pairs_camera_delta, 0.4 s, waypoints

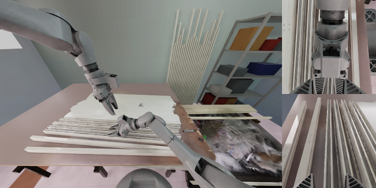R -234 284 593, -86 38 33, 8 -54 83, 42. L -157 95 466, 21 82 52, -5 55 -84, 40. Base. Camera 652, 0 -84 -54

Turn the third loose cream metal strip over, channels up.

R: position x=+9 y=-6 z=-6 rotation rx=-0.5 ry=+0.1 rz=-0.3 grip=+19 | L: position x=+0 y=+0 z=+0 rotation rx=+0.0 ry=-0.1 rz=+0.1 grip=+2 | base forward=+0 left=+0 turn_left=+0.0
